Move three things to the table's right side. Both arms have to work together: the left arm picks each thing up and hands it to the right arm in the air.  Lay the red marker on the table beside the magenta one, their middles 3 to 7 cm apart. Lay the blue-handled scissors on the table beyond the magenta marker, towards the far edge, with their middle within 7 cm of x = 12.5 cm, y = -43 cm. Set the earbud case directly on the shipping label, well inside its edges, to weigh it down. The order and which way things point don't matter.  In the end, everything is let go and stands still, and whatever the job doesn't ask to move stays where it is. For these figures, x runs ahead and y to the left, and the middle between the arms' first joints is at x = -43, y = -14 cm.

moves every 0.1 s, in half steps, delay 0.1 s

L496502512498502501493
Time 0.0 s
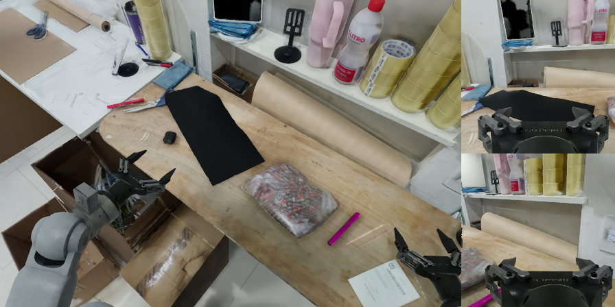C556 R611669312501525597600503498103e580678159 L453665359553524581583503445102e391676216

L490506522495502504493
L479512551490506508487e428454568
L469516573486508509491e407430594
L452528596484508514487
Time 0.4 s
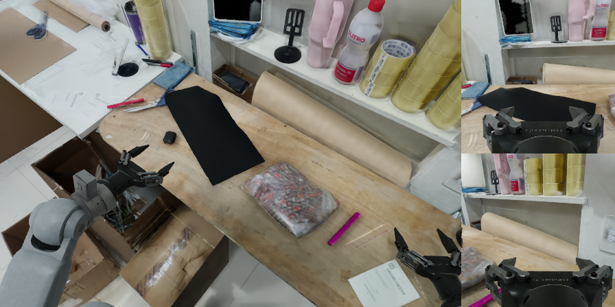C556 R611669312501525597600503498103e580678159 L451666366556530577581502441091e382671226

L447532606480510515491
L444530611480510515487e428380633
L441530614480508515491e440352629
L438538613478508518487
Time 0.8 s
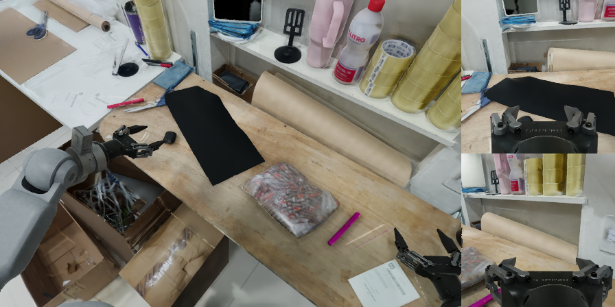C556 R611669312501525597600503498103e580678159 L443671386559545567575502434077e368649253

L436536614481510519491
L435532614481508519487
L428532614482506521491
L424538614483508525488
